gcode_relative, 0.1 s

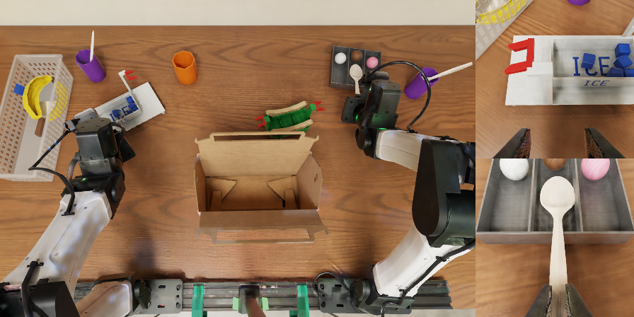R 485 -298 43, 76 -13 -64, -16 -99 1, 10. L 340 337 107, 65 38 -66, 51 -86 2, 37. Camera 61 33 788, 33 -1 -94, 0 -100 1

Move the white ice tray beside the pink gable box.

T1 G91 G1 X0.0 Y0.0 Z0.0 A0.0 B0.0 C0.0 S0.0
T2 G91 G1 X0.0 Y0.0 Z0.0 A0.0 B-0.2 C0.0 S36.5
